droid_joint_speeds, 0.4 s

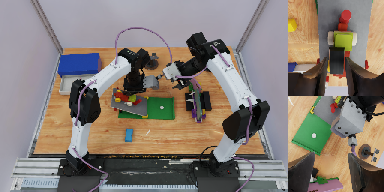R joints 20 97 105 -82 -43 -102, 302 -96 269, -5 71 -70, 80 45 40, 57. L joints -36 120 112 -79 3 55, 333 89 136, 1 -7 -100, -100 3 -1, 26. Camera -196 -4 958, 52 2 -85, 1 -100 -2

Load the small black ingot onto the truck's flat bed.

[0.00, 0.00, 0.00, 0.00, 0.00, 0.00, 0.37, 0.00, 0.00, 0.00, 0.00, -0.01, -0.02, 1.00]
